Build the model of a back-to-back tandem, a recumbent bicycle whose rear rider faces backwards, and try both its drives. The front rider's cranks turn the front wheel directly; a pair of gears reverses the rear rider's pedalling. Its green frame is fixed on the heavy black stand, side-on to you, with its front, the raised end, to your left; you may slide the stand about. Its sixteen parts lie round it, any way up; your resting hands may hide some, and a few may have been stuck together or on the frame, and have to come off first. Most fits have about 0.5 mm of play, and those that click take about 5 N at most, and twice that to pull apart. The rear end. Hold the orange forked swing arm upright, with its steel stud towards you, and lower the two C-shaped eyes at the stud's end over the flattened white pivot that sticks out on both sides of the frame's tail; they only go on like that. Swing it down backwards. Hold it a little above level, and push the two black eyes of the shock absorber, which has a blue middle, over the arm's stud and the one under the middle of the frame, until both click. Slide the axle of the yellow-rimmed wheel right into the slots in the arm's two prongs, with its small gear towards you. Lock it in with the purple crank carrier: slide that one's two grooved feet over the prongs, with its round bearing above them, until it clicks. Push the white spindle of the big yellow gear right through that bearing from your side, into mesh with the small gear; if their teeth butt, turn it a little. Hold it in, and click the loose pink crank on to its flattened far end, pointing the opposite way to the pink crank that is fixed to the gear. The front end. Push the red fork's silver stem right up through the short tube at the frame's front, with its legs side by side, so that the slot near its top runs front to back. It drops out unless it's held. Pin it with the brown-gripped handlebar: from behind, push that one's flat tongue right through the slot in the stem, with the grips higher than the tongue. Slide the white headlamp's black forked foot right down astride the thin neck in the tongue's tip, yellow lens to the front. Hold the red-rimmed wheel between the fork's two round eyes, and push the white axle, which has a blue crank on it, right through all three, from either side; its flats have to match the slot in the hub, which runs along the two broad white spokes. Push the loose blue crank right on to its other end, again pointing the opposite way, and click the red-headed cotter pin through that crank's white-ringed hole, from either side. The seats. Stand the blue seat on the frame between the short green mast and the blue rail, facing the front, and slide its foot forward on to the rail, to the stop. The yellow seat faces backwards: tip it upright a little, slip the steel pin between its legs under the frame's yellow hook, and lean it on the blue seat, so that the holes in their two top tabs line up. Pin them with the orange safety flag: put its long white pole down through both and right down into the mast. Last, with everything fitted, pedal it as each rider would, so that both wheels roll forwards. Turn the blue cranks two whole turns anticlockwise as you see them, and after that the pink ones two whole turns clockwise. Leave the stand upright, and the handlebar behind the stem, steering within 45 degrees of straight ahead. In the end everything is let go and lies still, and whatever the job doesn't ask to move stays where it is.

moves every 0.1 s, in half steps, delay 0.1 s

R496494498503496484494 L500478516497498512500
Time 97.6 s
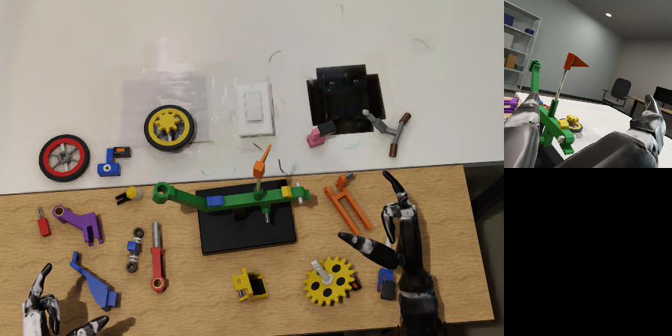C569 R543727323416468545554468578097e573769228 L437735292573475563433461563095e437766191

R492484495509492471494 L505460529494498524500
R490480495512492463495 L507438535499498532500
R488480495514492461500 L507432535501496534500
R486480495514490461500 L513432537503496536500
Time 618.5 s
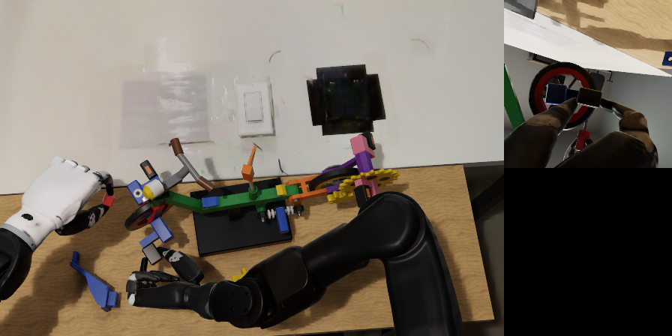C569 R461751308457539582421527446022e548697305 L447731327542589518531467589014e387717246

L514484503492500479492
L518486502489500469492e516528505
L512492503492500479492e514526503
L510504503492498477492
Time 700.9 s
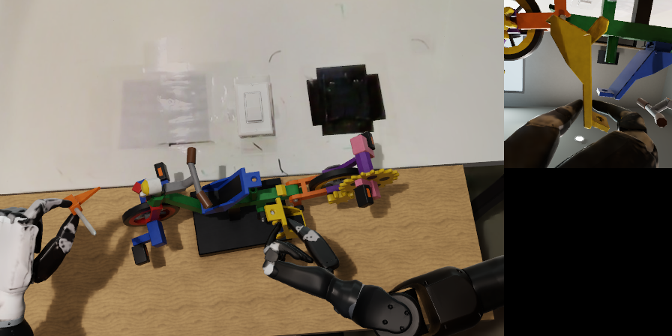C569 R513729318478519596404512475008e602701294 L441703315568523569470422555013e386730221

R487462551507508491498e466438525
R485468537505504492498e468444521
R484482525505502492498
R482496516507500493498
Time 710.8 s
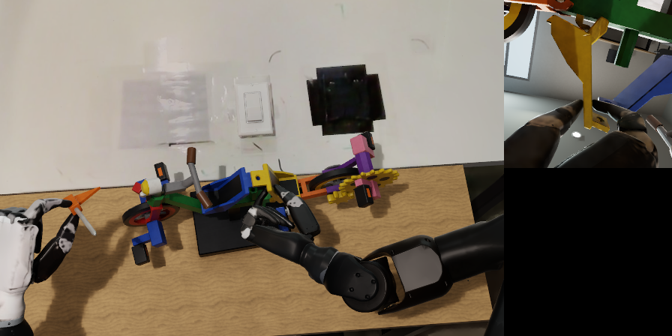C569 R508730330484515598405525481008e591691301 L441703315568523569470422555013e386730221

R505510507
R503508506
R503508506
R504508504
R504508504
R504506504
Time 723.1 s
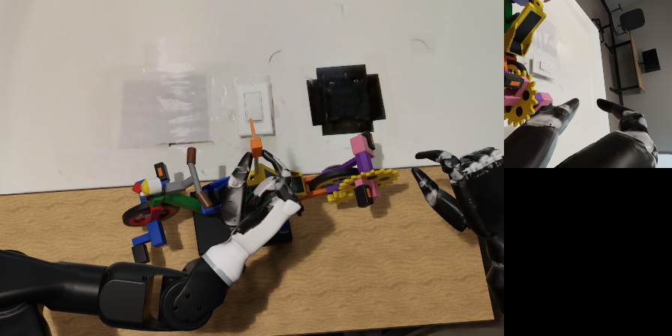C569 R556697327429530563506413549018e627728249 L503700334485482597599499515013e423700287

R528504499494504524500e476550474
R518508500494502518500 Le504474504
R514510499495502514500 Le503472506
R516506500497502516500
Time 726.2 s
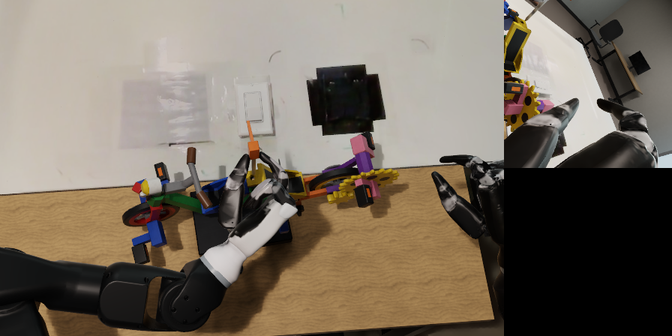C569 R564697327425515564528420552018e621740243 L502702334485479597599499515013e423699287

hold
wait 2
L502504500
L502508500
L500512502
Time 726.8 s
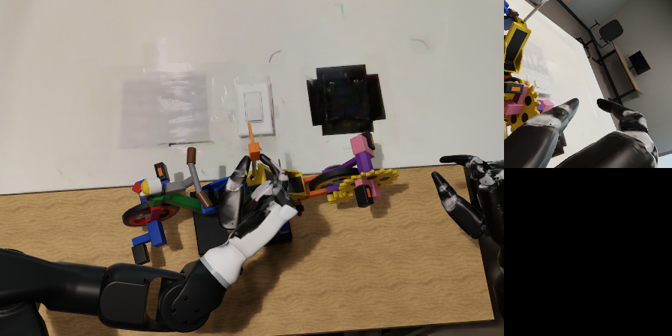C569 R564697327425515564528420552018e621740243 L502703334485479597599499515013e423700287

L500512500
L500512500
L500510500
L500512500
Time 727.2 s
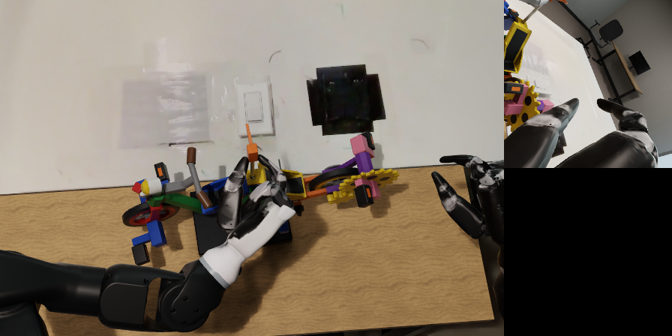C569 R564697327425515564528420552018e621740243 L501705334485479597599499515013e422701286

L500512500
L502510500
L502506500
L500504500
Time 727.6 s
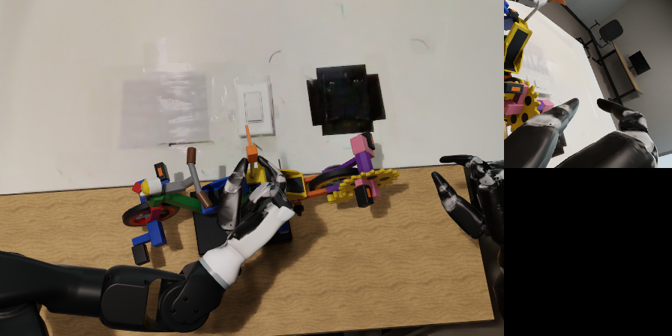C569 R564697327425515564528420552018e621740243 L501706334485479597599498515013e423702286

L500504500
L500504500
hold
L502502502
L504502502498500502492
L506500501
L506500501
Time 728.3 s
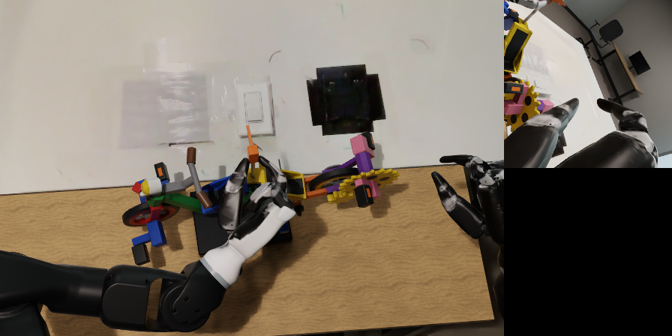C569 R564697327425515564528420552018e621740243 L502707334485480597599499515013e423702286

L504500500
L500502500
L500504500
L500504500
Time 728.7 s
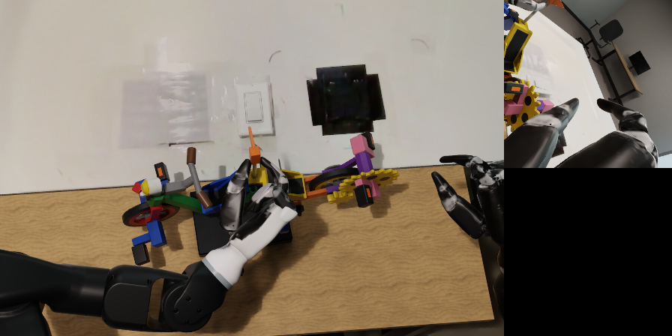C569 R564697327425515564528420552018e621740243 L502708334485480597599499515013e423702287

hold
hold
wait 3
L500508500
L500518500
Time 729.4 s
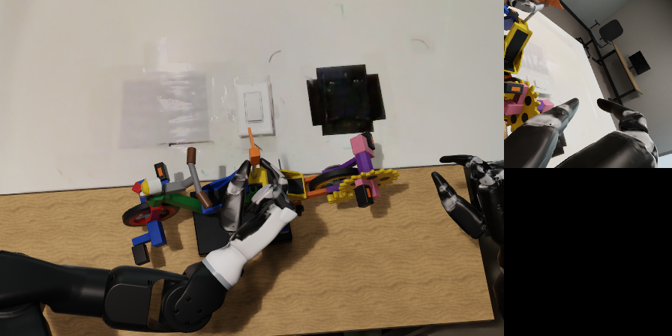C569 R564697327425515564528420552018e621740243 L502708334485480597599500515013e423703286

L498526500
L500526500
L500524500
L500522500
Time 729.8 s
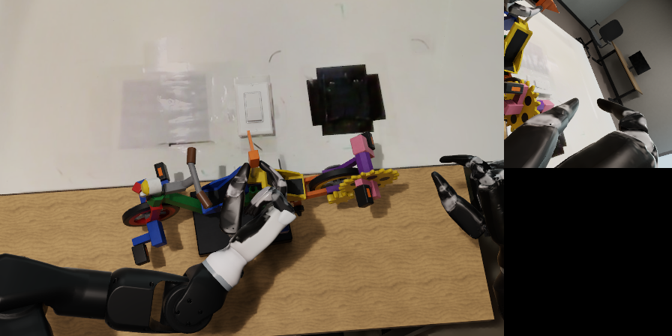C569 R564697327425515564528420552018e621740243 L502713334485480597599499515013e423706286

L500518498
L500516498
L500516500
L500516500
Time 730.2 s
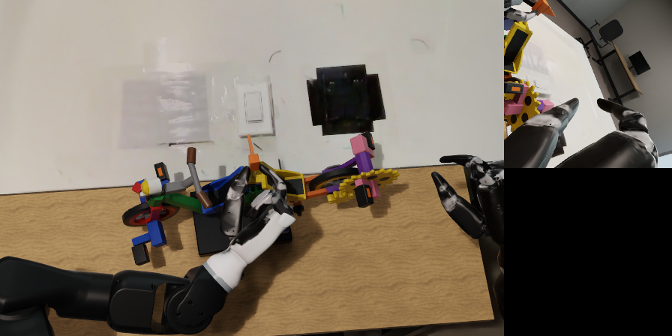C569 R564697327425515564528420552018e621740243 L502715334485480597599499515013e424708285

L500512500
L500506498
hold
hold
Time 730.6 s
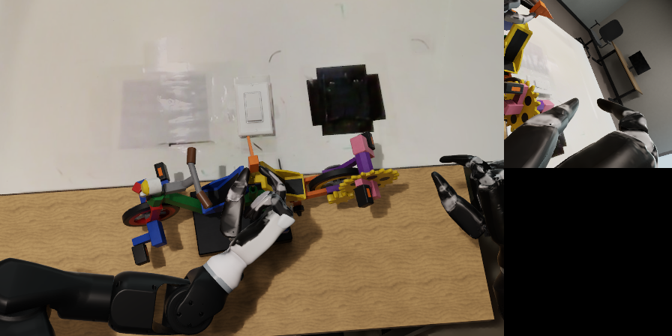C569 R564697327425515564528420552018e621740243 L502717334485480597599500516013e424709285

hold
L502506500
L502510500
L500514500
L500514500
L500516500
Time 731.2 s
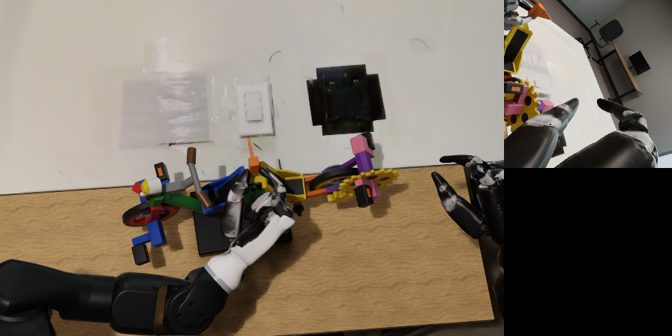C569 R564697327425515564528420552018e621740243 L502718334485480597599499515013e424710285

L500518500
L500516500
L500514500
L500514500
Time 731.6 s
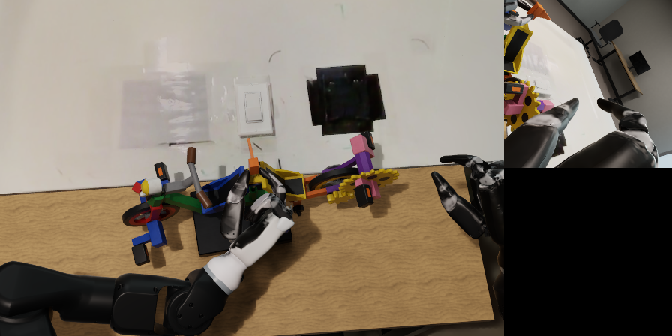C569 R564697327425515564528420552018e621740243 L502718334485478596599498515013e424711284

L500514500
L500514500
L500514500
L502512500
L502512498
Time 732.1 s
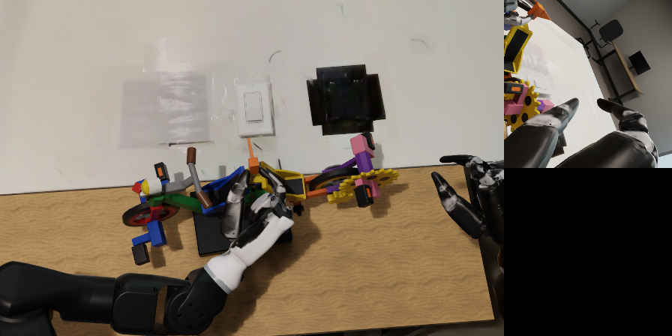C569 R564697327425515564528420552018e621740243 L502718334485478596599498515013e424712284

L502512498
L500512498
L500512498
L500512498
L500512498
L500510498
L500510498
L500510498
L502510498
L500510500
L500510500
L500510500
L500510498
L500510498
L500508500
L500508500
L500506498
L500504496
L501496494
L498488496
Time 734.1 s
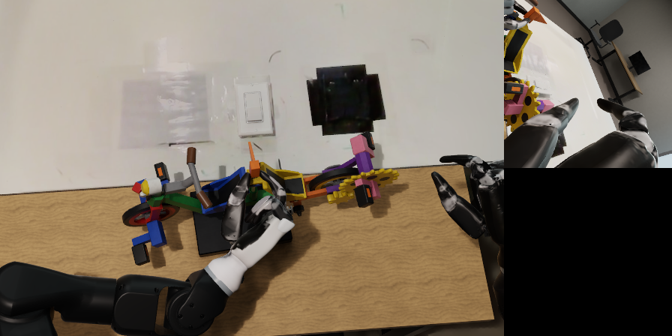C569 R564697327425515564528420552019e621740243 L502721334485481597599500515013e424712284

L498490496
L498492496
L498496498
L498498498
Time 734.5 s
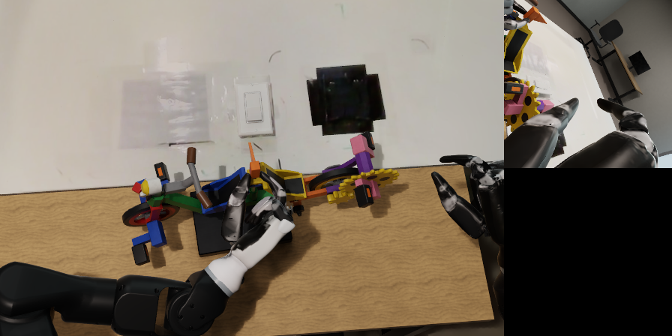C569 R564697327425515564528420552019e621740243 L502721334485480597599500515013e424712284

hold
L498496500
L498496498
L498496498
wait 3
L500500500
L500504500
L498506502
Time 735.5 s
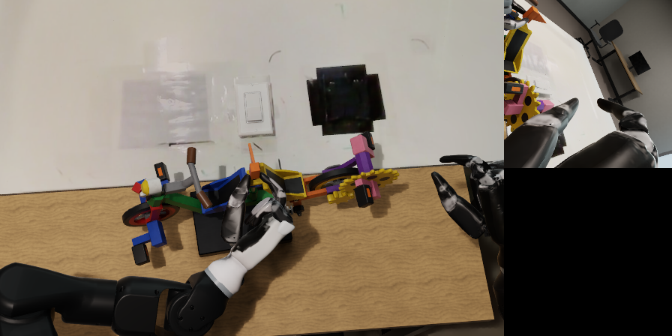C569 R564697327425515564528420552019e621740243 L502721333485479597599500515013e424713284

L498508502
L498506502
L498506502
L500506502
